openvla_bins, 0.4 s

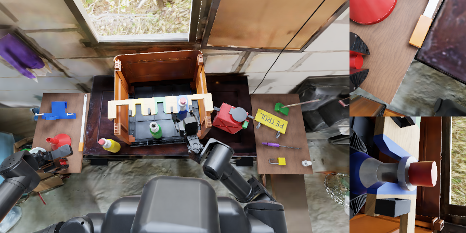R 29 -44 887, -24 -77 59, 97 -24 7, 56. L -570 243 998, 1 29 96, 42 87 -27, 23. Camera 1049, -1 -28 -96

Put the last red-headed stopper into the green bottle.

128 137 125 128 128 129 215 138 118 101 138 136 124 0
